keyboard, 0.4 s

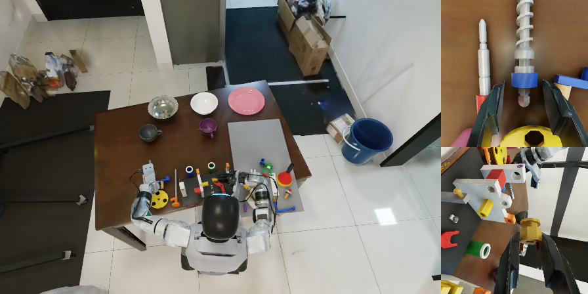R -11 1063 470, -95 29 15, -27 -95 13, 23. L -335 1223 505, -15 87 47, 96 2 27, 43. Camera 1235, 0 86 51, 100 0 0

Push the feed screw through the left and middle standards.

R> x12
